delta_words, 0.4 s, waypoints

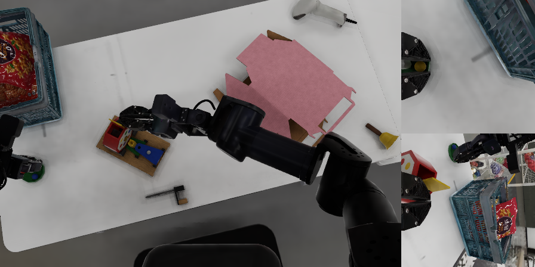R -204 1041 311, -89 42 19, 21 0 98, 0. L -488 1146 206, 7 98 21, 95 -1 -31, 16. Camera 1170, 0 97 25, 100 0 0

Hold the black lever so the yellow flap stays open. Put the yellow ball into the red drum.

R right 0 L right 1 up 8 near 3 tipaway 0 close 6
